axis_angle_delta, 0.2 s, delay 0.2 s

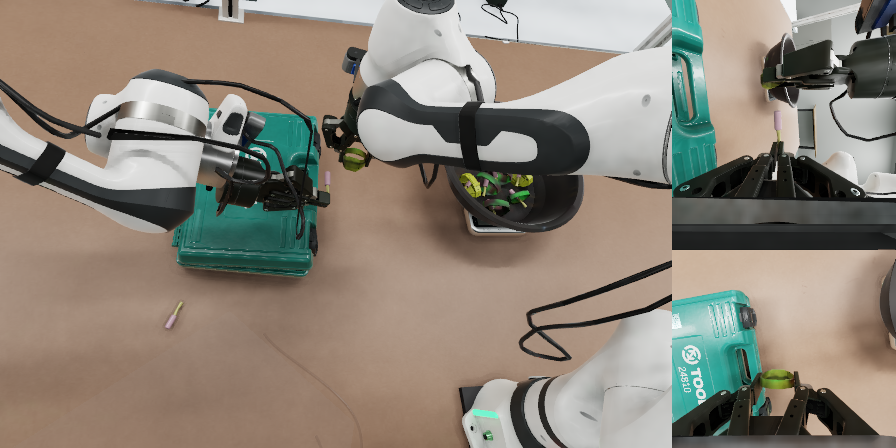R 445 -196 186, 3 -6 -100, -18 -98 5, 46. L 345 -127 207, -3 -96 -28, -8 -28 96, 6. Camera -1 -2 851, 42 -20 -89, -6 -98 20

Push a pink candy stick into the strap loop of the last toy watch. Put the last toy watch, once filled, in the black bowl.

right position: -1.9 -0.3 2.0; rotation: -0.04 -0.11 -0.99 12.8; gripper: 0.6
left position: -0.1 -5.8 0.1; rotation: -0.65 0.72 0.26 5.9; gripper: 0.0
